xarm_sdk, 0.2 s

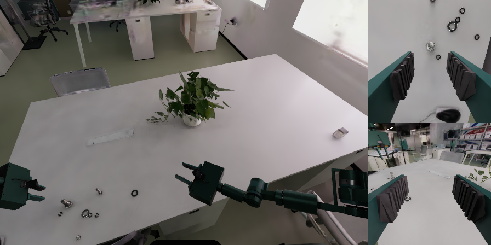R 404 15 240, 47 87 -15, 88 -47 0, 56. L 327 618 187, 11 -22 -97, -91 -42 0, 40. Base. Camera 59 2 946, 66 0 -75, 0 -100 0
right.set_servo_cartesian([404.0, 14.8, 239.5, -178.8, -81.5, 60.7])
right.set_gripper_position(597)
left.set_servo_cartesian([327.5, 617.9, 187.2, -179.8, -14.4, -65.4])
left.set_gripper_position(425)
base.move(0.0, 0.0, 0.0)

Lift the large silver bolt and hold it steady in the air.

right.set_servo_cartesian([404.0, 14.8, 225.3, -179.4, -81.5, 61.2])
right.set_gripper_position(599)
left.set_servo_cartesian([327.5, 617.9, 173.0, -179.8, -14.3, -65.4])
left.set_gripper_position(423)
base.move(-0.1, 0.0, 0.0)
